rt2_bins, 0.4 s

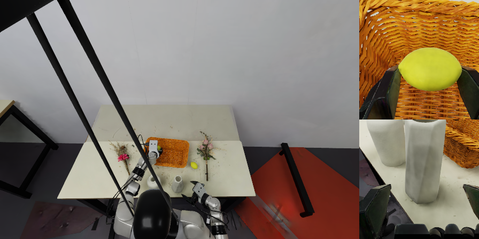R 180 -139 95, 56 74 -38, 79 -61 -1, 82. L 445 50 66, 77 -10 -63, -7 -99 7, 53. Camera -95 -66 1014, 64 -3 -76, -2 -100 2

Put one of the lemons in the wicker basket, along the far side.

0 128 128 128 128 128 128 0 133 127 116 134 132 124 137
